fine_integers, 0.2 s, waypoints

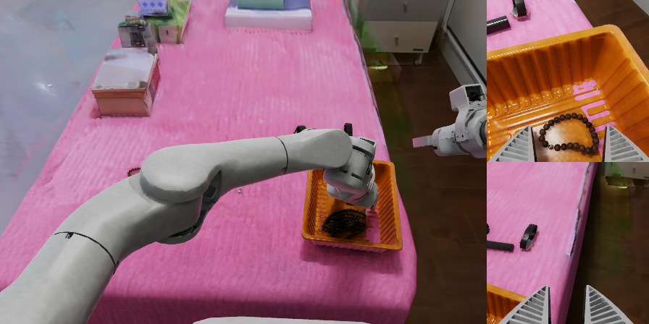R 712 -358 153, 70 12 -71, 18 -98 1, 35. L 644 -205 26, 51 -23 -83, -42 -91 0, 75. Camera -57 21 805, 72 5 -69, 5 -100 -2
71224,-35788,15318,-28344,-2550,-11794,3548,64387,-20507,2622,28254,-6194,8603,7517

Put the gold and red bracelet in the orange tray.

71225,-35784,15303,-28350,-2536,-11774,3778,64367,-20503,3103,28263,-6215,8599,7788
